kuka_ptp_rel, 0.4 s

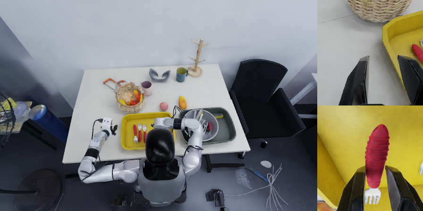R joints -99 -33 88 0 -12 -4 73, 281 -5 65, 18 -1 -98, 13 99 1, 20. L joints 24 92 23 -12 -85 21 -10, 306 276 122, 79 -23 -57, -28 -96 1, 32. Camera -191 19 1071, 55 -2 -83, -4 -100 0

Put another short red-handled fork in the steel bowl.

R: PTP_REL {A1 2.97, A2 -24.92, A3 -4.56, A4 2.77, A5 9.32, A6 -17.55, A7 -1.18}
R: GRIP(0.0)
L: GRIP(33.0)
